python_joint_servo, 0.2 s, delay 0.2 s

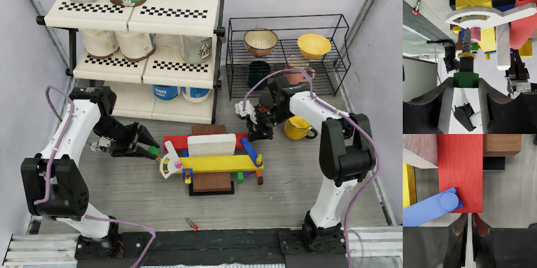R joints 11 105 75 -51 -41 -75, 334 -144 82, -1 68 -73, 100 0 -1, 4. L joints -3 88 75 -85 34 -76, 226 169 195, -14 -56 -82, 97 -24 0, 32. Camera -193 21 953, 53 0 -85, -2 -100 -1
right.servo_j([0.196, 1.839, 1.308, -0.885, -0.718, -1.308])
right.gripper.move(0.004)
left.servo_j([-0.057, 1.543, 1.313, -1.476, 0.595, -1.334])
left.gripper.move(0.032)

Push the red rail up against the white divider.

right.servo_j([0.235, 1.803, 1.267, -0.845, -0.737, -1.276])
right.gripper.move(0.005)
left.gripper.move(0.000)
